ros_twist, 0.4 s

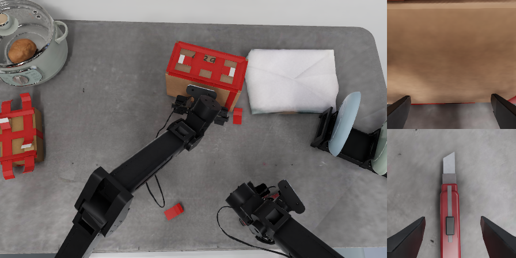R 194 -256 72, 24 -44 -87, -87 -50 2, 56. L 516 -80 45, 72 -21 -66, -28 -96 0, 81. Camera 147 2 880, 32 -5 -95, -2 -100 5

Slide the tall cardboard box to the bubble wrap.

right_twist: {linear: {x: 0.030, y: -0.038, z: -0.068}, angular: {x: 0.00, y: 0.00, z: 0.02}}
right_gripper: {position: 0.056}
left_twist: {linear: {x: -0.058, y: 0.044, z: 0.034}, angular: {x: 0.01, y: 0.01, z: 0.01}}
left_gripper: {position: 0.082}
